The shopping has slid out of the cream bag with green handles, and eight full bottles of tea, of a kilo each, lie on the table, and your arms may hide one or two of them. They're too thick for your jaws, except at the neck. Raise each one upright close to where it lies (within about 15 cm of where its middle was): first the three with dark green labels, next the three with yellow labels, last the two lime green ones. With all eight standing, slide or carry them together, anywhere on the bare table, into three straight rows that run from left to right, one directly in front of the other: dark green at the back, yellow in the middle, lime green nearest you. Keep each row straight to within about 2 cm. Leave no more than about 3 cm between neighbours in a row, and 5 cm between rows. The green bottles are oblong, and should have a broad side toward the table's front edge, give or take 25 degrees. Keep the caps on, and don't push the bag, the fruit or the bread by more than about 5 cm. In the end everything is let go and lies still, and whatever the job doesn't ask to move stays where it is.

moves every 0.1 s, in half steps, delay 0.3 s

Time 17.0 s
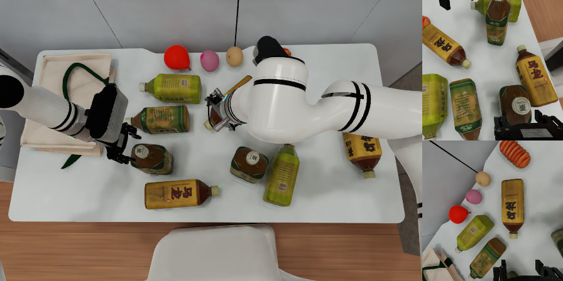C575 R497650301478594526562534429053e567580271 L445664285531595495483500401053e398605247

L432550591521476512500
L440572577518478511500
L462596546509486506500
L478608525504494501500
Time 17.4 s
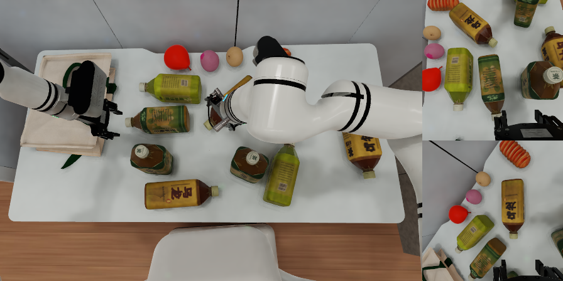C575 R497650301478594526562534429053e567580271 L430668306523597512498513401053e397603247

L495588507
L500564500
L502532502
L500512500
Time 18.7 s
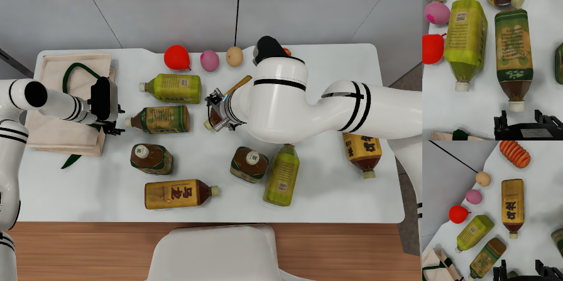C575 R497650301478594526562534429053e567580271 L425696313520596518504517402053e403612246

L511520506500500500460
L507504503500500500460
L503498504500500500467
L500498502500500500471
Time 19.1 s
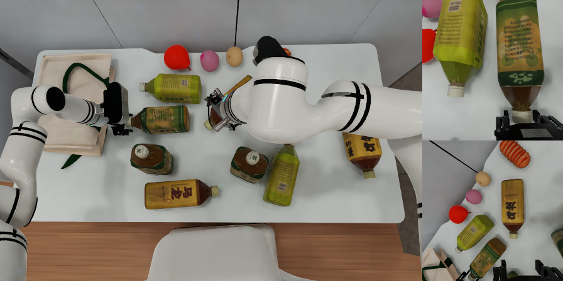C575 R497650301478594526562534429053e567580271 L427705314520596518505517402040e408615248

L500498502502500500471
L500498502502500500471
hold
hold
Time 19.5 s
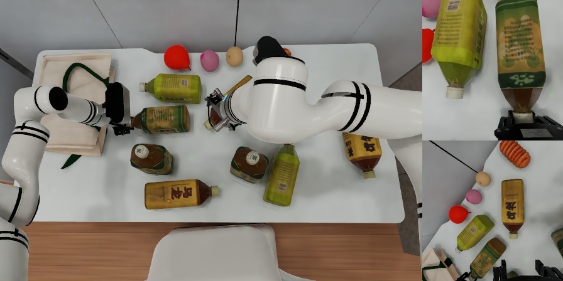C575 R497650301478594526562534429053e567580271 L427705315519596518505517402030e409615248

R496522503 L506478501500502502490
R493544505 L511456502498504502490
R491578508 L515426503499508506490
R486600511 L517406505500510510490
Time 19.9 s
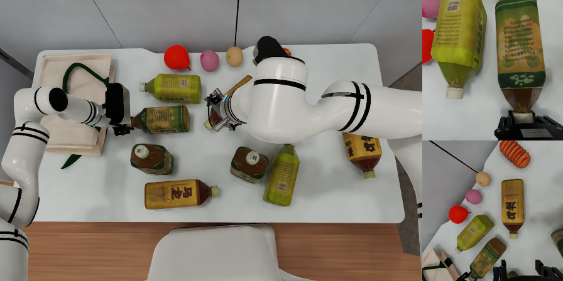C575 R497651302478594527562535430053e566582271 L428704314519597518505517402030e408614248

R484618511 L514396507498514513490
R480624510 L507396507494514513490
R481616508 L506404509493510514490
R481604506 L506414509494506511490
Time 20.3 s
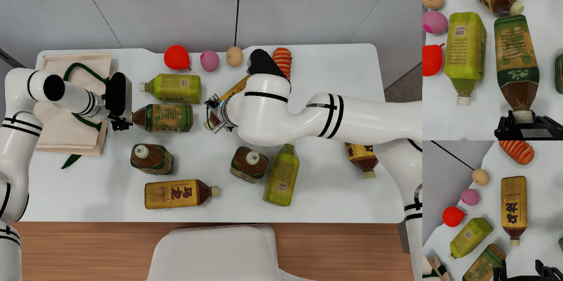C575 R496669306478594527562535430053e564591270 L431688314515598514498514401030e407608252

R482576503 L504440509496498509490
R486554501 L499462506497490507490
R491528498 L499476504499490504490
R497512495 L496482503498490502490
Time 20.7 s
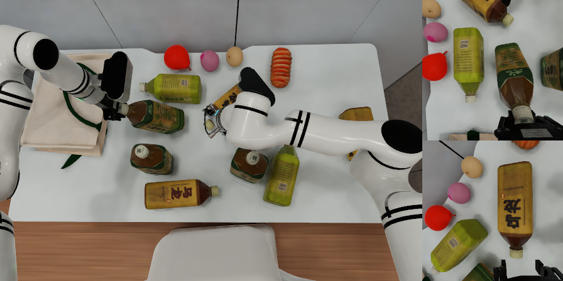C575 R493688309478594527562534430053e560601267 L432674314508599508493509401030e409600258

R497504496 L495484505498490502490
L497484505498490502490
L497484505498488502490
L496484503498486502490
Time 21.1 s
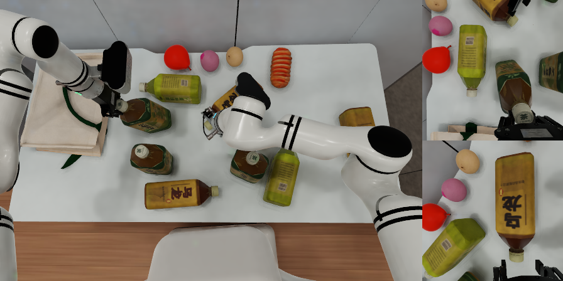C575 R492693309478594526562534429053e558604266 L431669314505600505501505400030e411596261

L495482495497480505490
L496480489496474503490
L491484475496470503490
L485490466495466503490
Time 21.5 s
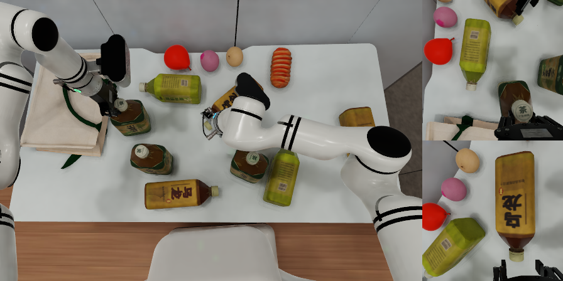C575 R492693309478594526562534429053e558604266 L431667313502600503514503401029e412595262

L479498465495474503490
L478498474498482502490
L486498489502490500490
L491498496
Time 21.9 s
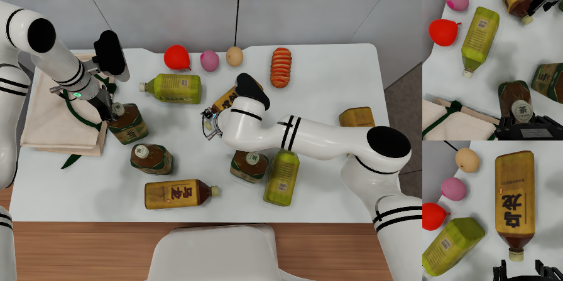C575 R492693309478594526562534429053e558604266 L429665308500600500533500406029e411595261

L498498500
L500496502
L500496502
L500496502
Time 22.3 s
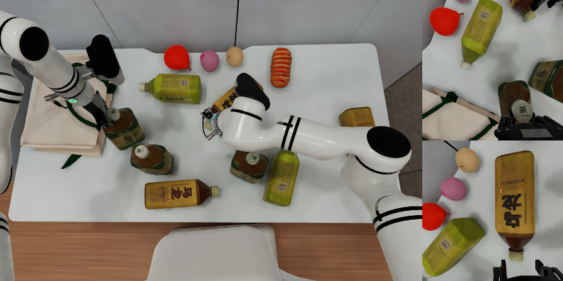C575 R492693309478594526562534429053e558604266 L427666305500600500539500408029e408597259

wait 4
L500506500503500495490
L500514500506500489490
L498520498502500491490
L495520497
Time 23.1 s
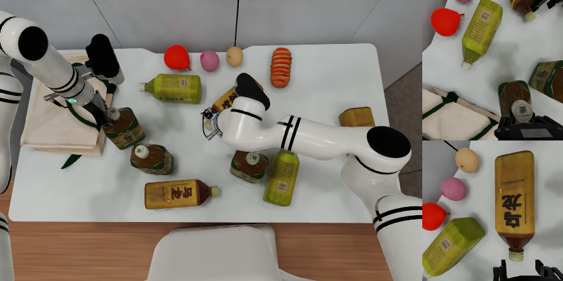C575 R492693309478594526562534429053e558604266 L427665305501600501539500408029e407597258

L498512500
L500508500
L500506500500500500525
L500506500500500500525
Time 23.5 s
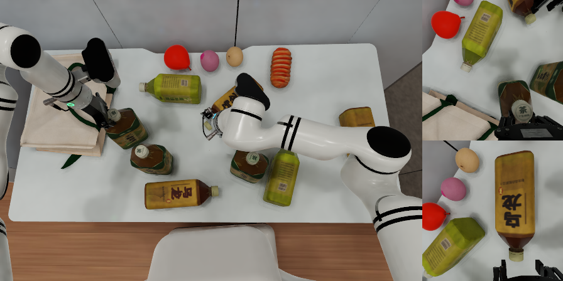C575 R492693309478594526562534429053e558604266 L427668305505600502539500408029e406599256

L500504500500500500521
L499504496500500500505
L499504496
L498504498
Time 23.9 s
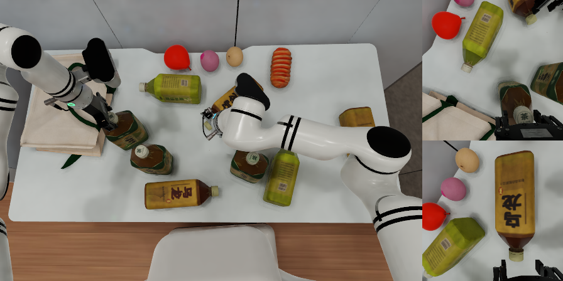C575 R492693309478594526562534429053e558604266 L427668306505600503539500408052e406599256

hold
hold
hold
hold
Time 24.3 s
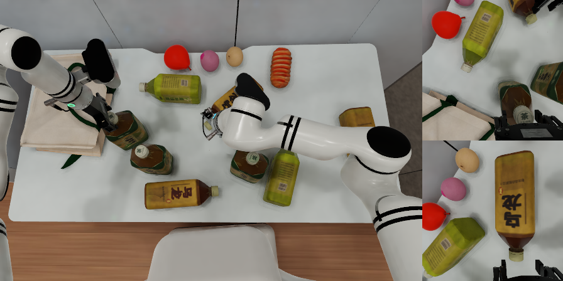C575 R492693309478594526562534429053e557605266 L427669306505600503539500408053e405599256

R495518505
R492538510
R485552509
R481556508
R482550503498502502492
R482540502498502502492
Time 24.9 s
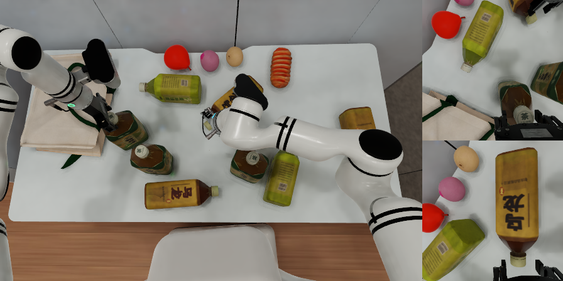C575 R491699311478594526562534429053e554607265 L427669306505600503539500408053e406599256

R487520498498500500460
R491504498500500500460
R494496499500500502466
R496498499500500500471e501490506
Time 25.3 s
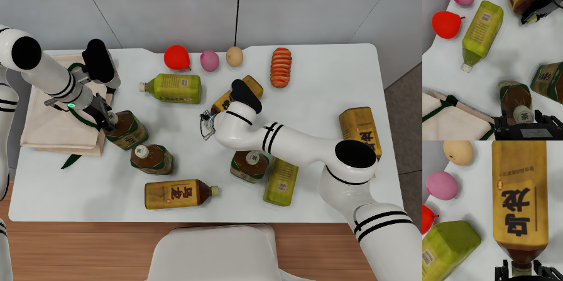C575 R489707312478594526561534429041e549610262 L427669306505600503539500408053e406599256

R496498499500500500471e499490506
R496496499500500502471
R498498498
hold
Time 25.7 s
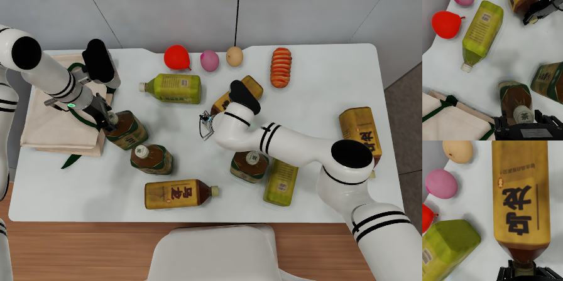C575 R489707312478594526561534429030e548610262 L427669306505600503539500408053e406599256

hold
hold
hold
R501478504498502500490 L500474498
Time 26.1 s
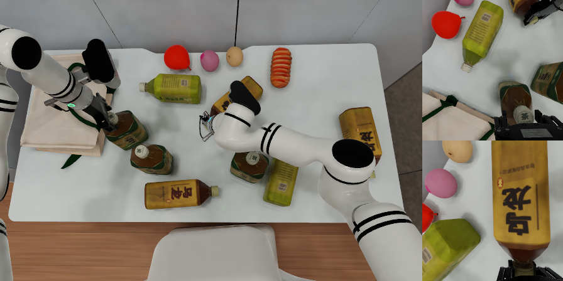C575 R489707312478594526561534429030e549610263 L427669306505600503539500408053e405599256

R505456507496506503490 L500448498
R509428513495512505490 L498420502
R515412515493516505490 L496408501
R518400519489518504490 L498444502
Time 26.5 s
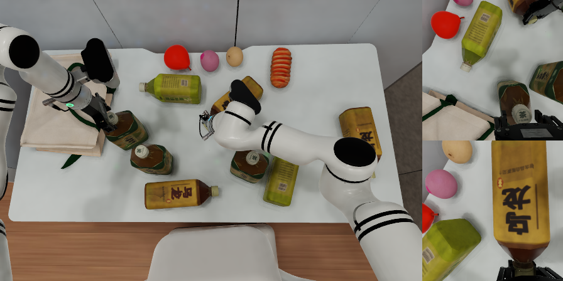C575 R488705311477594525560534427030e550608264 L427666305505600502539500408053e405598257

R518398519486518503490 L501486504
R515400515484518499490
R513404516480520500490 Le491486498
R508424511482524500490 Le489482496
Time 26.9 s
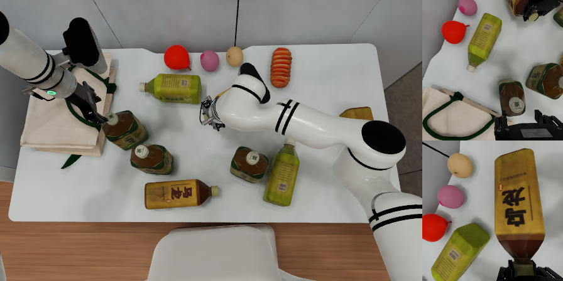C575 R490685313476595519548528417030e553598268 L427653305505600503539501408053e405591259

R504444507485526499490 L498496502
R500466502491520498490
R500478500494516499490
R500486500496512501490
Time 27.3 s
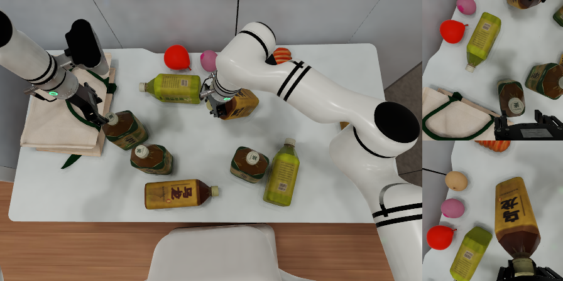C575 R492670315478597510533517407030e549589270 L427654305505600503538500408053e404589258

R500488500496512499490
R500488502496512499490
R498490500496512501490 Le493486497
R498490500498512500490 Le493486497
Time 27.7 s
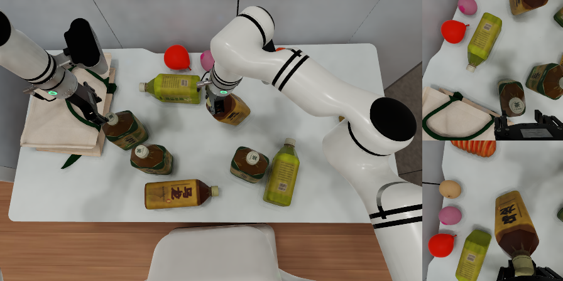C575 R493667315480598508523513403030e546586271 L427654305505600502539500408053e404589258

R500490500498512500490 L498496502
R502490500496512501490
R500488500496512501490
R500486500498514500490
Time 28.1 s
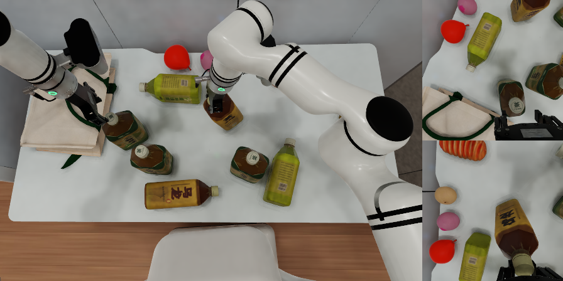C575 R492666314480598508513510401030e545584270 L427654305505600503539500408053e403588258

R500486498498516500490
R504484489494526501490
R507482482490536502490
R505486473491538504490
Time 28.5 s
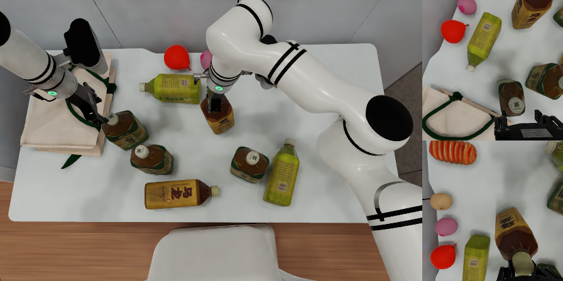C575 R492664314480598507503507400029e545584270 L427654305505600502539500408053e403588258

R506490468493540504490
R504494471496530501490
R506498478500520500490 Le496488499
R505498493502508500490 Le496488499
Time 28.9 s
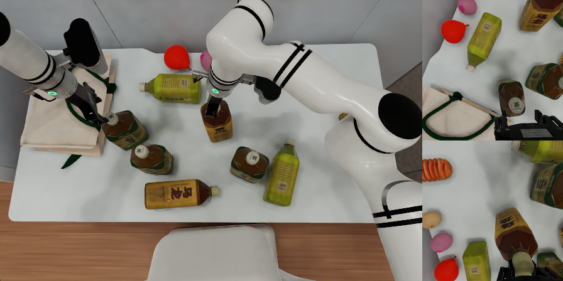C575 R492662308480598506474500404029e548584271 L427654305505600503539500408053e403587258

R504498501 L500496502
R505498505
R505498503
R503498504
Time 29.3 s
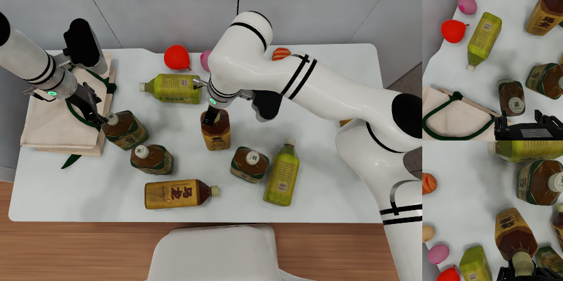C575 R492662305480598507466500406029e552585271 L427654305505600503539500408053e402586258

R503498504
R503498504
hold
hold
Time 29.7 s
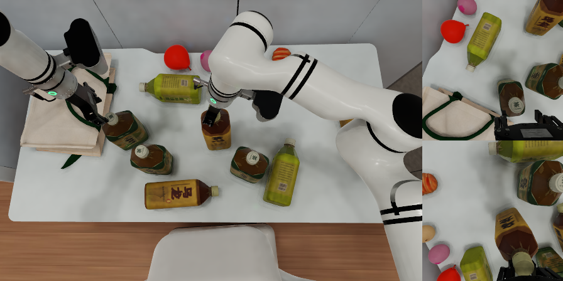C575 R492662305480598507466500406029e552585271 L427654305505600502539500408053e402586258

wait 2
R496502503502502508490
R493506504505502513490
R493510505505502515490
R496510503505500515490
R498512502502500510490
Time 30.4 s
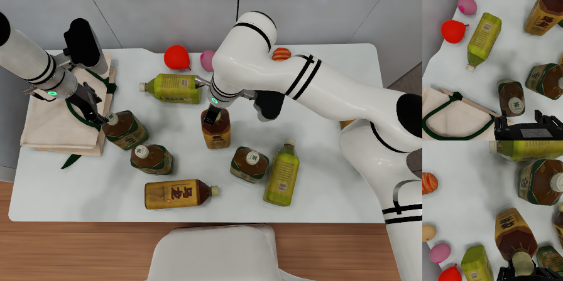C575 R492662305476597509465500406029e555586271 L427654305505600503539500408053e402586258

R498514500
R496510501
R493508497
R495504497500500502526
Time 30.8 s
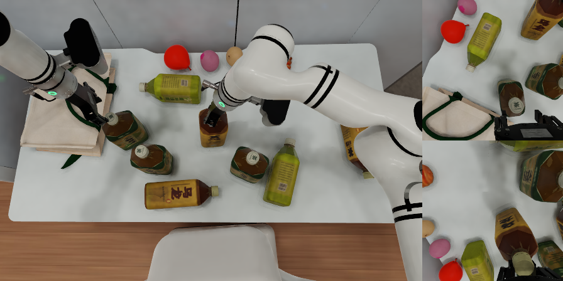C575 R492664306471595511465500406029e560589271 L427654305505600503539500408053e402586258

R495504497500500502526
R496502499500500500522
R504508497500500498505
R503506495
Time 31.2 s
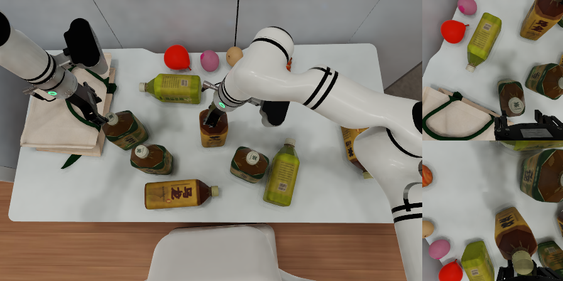C575 R491664306469594512465500406049e560590271 L427654305505600503539500408053e402586258

R501504496
hold
hold
hold
